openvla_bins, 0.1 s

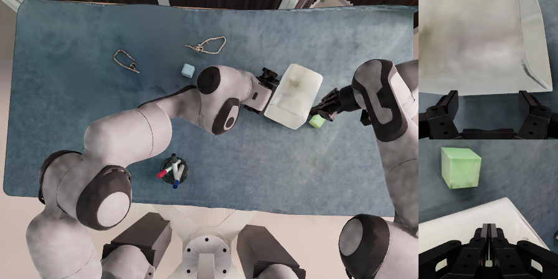R 334 -91 1081, -61 23 76, -39 75 -54, 1. L 196 -152 1094, 60 -2 80, -41 85 33, 64. Camera 1170, 0 -8 -100

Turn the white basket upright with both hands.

122 134 123 128 130 127 1 122 134 123 117 121 127 191
